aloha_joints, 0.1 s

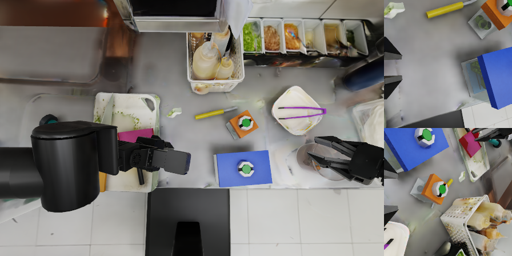R joints -65 -112 94 -125 -55 3 39, 310 -342 211, 38 66 -64, 86 -51 0, 36. L joints -85 49 -100 -138 55 61 -17, 296 62 138, 2 -36 -93, -99 15 -8, 22. Camera 293 -6 707, 14 -1 -99, 0 -100 1
[-1.490, 0.853, -1.742, -2.400, 0.956, 1.061, -0.304, 0.21, -1.142, -1.956, 1.632, -2.188, -0.956, 0.047, 0.673, 0.34]

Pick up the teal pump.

[-1.517, 0.893, -1.785, -2.413, 0.886, 1.027, -0.361, 0.22, -1.142, -1.956, 1.632, -2.188, -0.956, 0.047, 0.673, 0.34]
